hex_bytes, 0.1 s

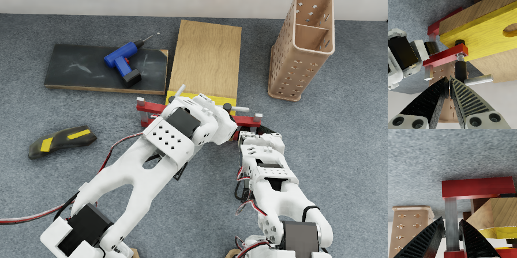R 124 514 233, 7 69 72, -100 4 6, 11. L 59 433 226, 39 79 47, -78 1 62, 0. Camera 560, 5 91 42, 100 -5 0

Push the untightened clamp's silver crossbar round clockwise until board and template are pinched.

800800800800800800FFF7F183E8037DD81B7D0FFF
